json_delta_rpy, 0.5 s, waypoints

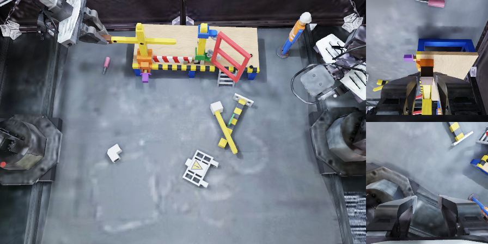R 94 -326 211, 1 1 -100, 89 46 1, 32. L 276 222 163, -5 -50 -86, 100 -6 -2, 17. Camera -177 20 787, 31 -1 -95, -3 -100 0

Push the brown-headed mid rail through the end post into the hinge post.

{"right": {"position": {"x": -0.2, "y": 0.0, "z": -0.1}, "grip": 0.51}, "left": {"position": {"x": -0.5, "y": -15.3, "z": 1.0}, "rotation": {"roll": 0.0, "pitch": -0.3, "yaw": -0.1}, "grip": 0.00}}
